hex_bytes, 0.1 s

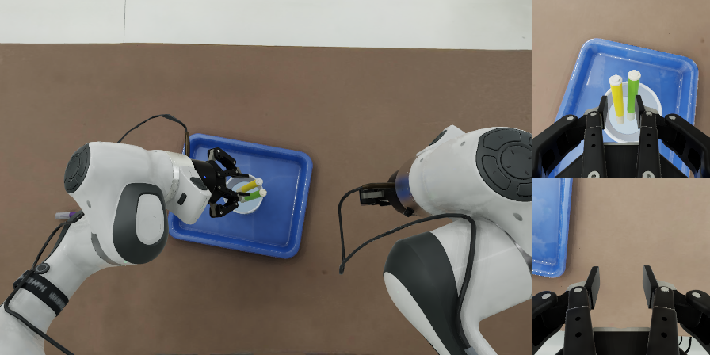R 231 638 58, 0 100 0, 100 0 6, 46. L -36 732 94, 61 79 3, 6 0 -100, 36. Camera 865, 2 99 15, 100 -2 0

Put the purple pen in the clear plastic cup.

80080080080080080079B7F37FF70C8097D07FE96A
